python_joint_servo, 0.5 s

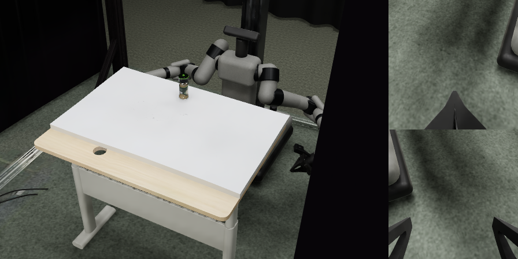R joints 49 54 67 -113 30 -1 -98, 308 -414 -379, 30 70 -65, 93 -37 2, 89. L joints 48 53 67 -113 29 0 -97, 313 413 -383, 31 -69 -65, -92 -39 -2, 0. Torso joints 0. Camera 1979 830 1111, -69 -39 -60, -49 87 0
right.servo_j([0.858, 0.944, 1.177, -1.970, 0.527, -0.020, -1.710])
right.gripper.move(0.089)
left.servo_j([0.844, 0.930, 1.161, -1.979, 0.507, -0.003, -1.690])
left.gripper.move(0.000)
torso.move(0.000)

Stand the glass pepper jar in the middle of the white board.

right.servo_j([1.037, 1.092, 1.396, -1.928, 0.727, -0.024, -1.736])
left.servo_j([1.039, 1.111, 1.390, -1.914, 0.737, -0.034, -1.735])
torso.move(0.029)
